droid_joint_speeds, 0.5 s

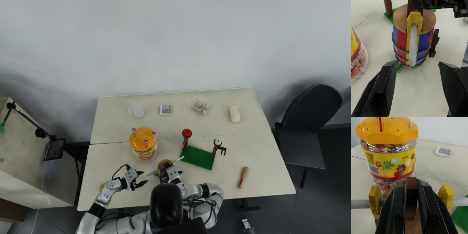R joints -50 -33 47 -53 72 33 -76, 268 17 183, 90 42 -15, 42 -91 0, 10. L joints 62 90 74 -36 -79 18 -41, 209 128 179, 39 -78 -48, -89 -46 1, 43. Camera -106 -13 1159, 57 -3 -82, -5 -100 0

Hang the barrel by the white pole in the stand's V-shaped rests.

[-0.04, 0.13, 0.05, 0.03, 0.01, 0.04, -0.21, 1.00, 0.04, -0.27, -0.11, 0.15, 0.22, -0.20, -0.37, 0.33]
